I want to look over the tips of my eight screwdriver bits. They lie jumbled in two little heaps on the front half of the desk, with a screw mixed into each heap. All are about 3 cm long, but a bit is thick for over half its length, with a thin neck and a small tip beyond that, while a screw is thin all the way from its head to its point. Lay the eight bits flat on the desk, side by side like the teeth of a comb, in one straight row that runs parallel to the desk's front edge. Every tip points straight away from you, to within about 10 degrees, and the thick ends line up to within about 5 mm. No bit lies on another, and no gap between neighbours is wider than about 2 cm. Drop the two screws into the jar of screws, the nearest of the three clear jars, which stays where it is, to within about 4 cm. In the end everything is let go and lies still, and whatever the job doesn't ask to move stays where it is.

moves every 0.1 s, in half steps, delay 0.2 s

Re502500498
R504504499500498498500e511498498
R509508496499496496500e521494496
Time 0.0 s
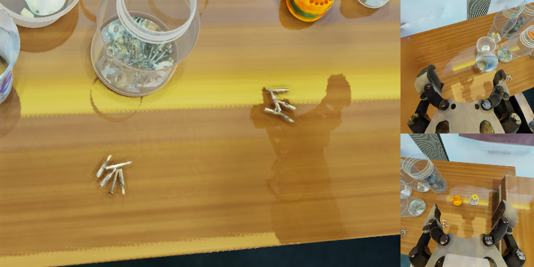C571 R599658342480556580597500523121e626656221 L459657310519556581598498478120e472645188

R514516491497494493500e534490493
R519518490497494493500e545486491
R523522487496492491500e553480491
R530524486494490489500e561474491
R532526483495490487500e570466491
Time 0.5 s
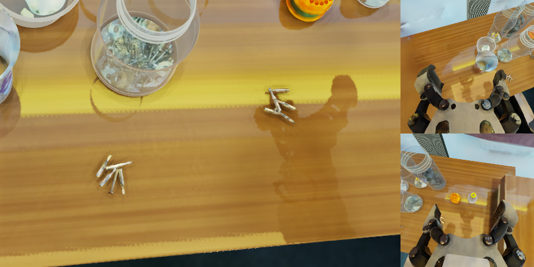C571 R601660341479558579596497528121e633653220 L459657310519556581598498478120e472645188

R535526481495488487500e576458490
R536528477493486486500e579448493
R540526476491486484500e582440497
R540526474489484483500e582430501
R540522474489484483500e581420505
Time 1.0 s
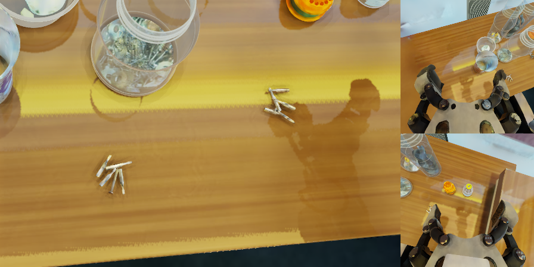C571 R608666336476564573591489539121e651643218 L459657310519556581598498478120e472645188

R541520472487484483500e577410511
R539518472487484485500e572402518
R537516473485482484500e564394526
R535514473483482482500e556386535
R530508474483482482500e544380542
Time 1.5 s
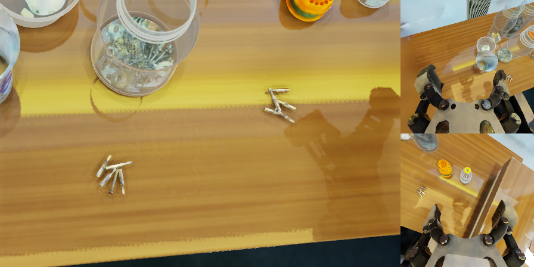C571 R617670329474574562583483554121e670621221 L459657310519556581598498478120e472645188

R526506475483482484500e532378550
R519504478483482484500e518378559
R513504478483484482500e504380566
R503506478481482484500e488386575
R502502482481484484500e475388576
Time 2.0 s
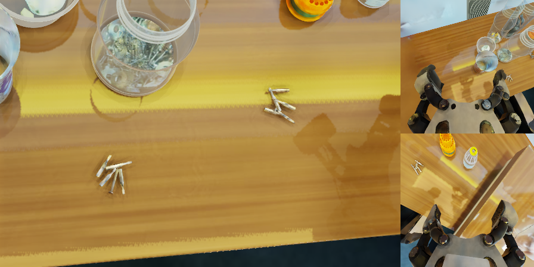C571 R622672324476585547571482568121e679591234 L459657310519556581598498478120e472645188

R495502487483484484500e460394581
R485506482483484486500e447402585
R481508484483486486500e435414584
R475510482483486484500e422424583
R467512483485486486500e415436582
